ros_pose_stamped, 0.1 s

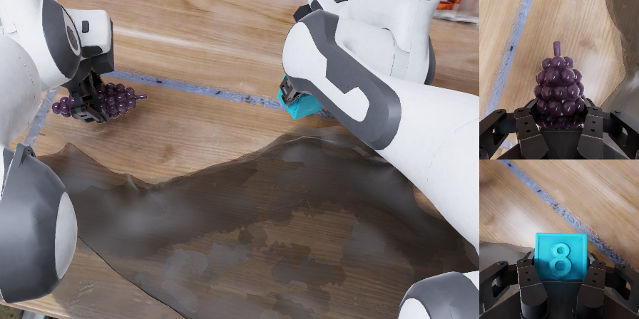R 718 41 131, 5 34 -94, 65 -73 -23, 51. L 647 370 96, 7 -21 -97, -95 -33 0, 44. Camera 107 11 1045, 45 10 -89, 22 -98 0
right_pose: {position: {x: 0.7184, y: 0.0406, z: 0.1307}, orientation: {x: -0.926, y: -0.336, z: -0.084, w: 0.152}}
right_gripper: {position: 0.0509}
left_pose: {position: {x: 0.6465, y: 0.3700, z: 0.0959}, orientation: {x: 0.809, y: -0.576, z: 0.091, w: 0.067}}
left_gripper: {position: 0.0442}

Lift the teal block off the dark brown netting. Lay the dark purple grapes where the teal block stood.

right_pose: {position: {x: 0.6903, y: 0.0333, z: 0.1550}, orientation: {x: -0.940, y: -0.278, z: -0.045, w: 0.195}}
right_gripper: {position: 0.0109}
left_pose: {position: {x: 0.6586, y: 0.3380, z: 0.0971}, orientation: {x: 0.814, y: -0.570, z: 0.089, w: 0.064}}
left_gripper: {position: 0.0045}
